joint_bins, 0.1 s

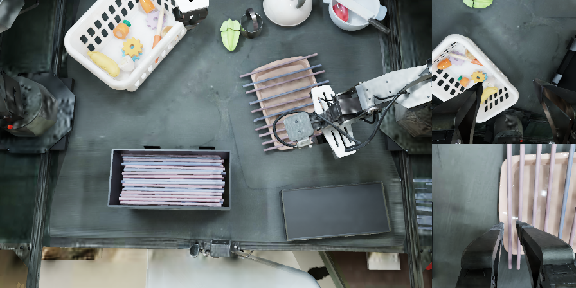R joints 11 -13 52 2 36 -6, -63 -206 51, -7 22 -97, 95 30 1, 13. L joints 16 16 -33 0 106 -1, 116 65 280, 1 0 -100, -96 -27 -1, 61. Camera -250 -8 838, 21 3 -98, 1 -100 -3

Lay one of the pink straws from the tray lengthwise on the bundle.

127 133 131 131 121 126 52 128 128 128 128 128 128 253
